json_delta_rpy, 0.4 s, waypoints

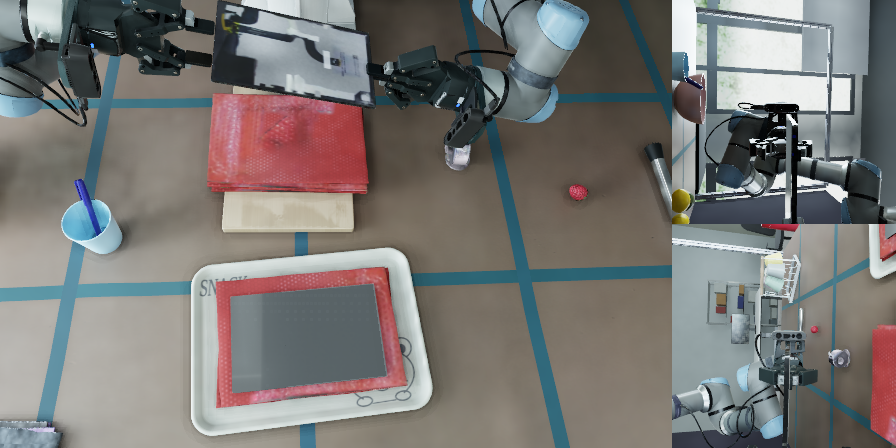R 326 -129 279, 1 97 -24, 0 -24 -97, 60. L 329 117 224, -2 -97 25, 1 25 97, 4. Camera 850 2 799, -41 7 -91, 6 100 5

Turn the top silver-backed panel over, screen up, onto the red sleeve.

{"right": {"position": {"x": 0.5, "y": 8.0, "z": -4.0}, "rotation": {"roll": 0.0, "pitch": 0.1, "yaw": 0.0}}, "left": {"position": {"x": 0.2, "y": 0.7, "z": 0.3}, "rotation": {"roll": 0.3, "pitch": -0.4, "yaw": 0.0}, "grip": 0.00}}
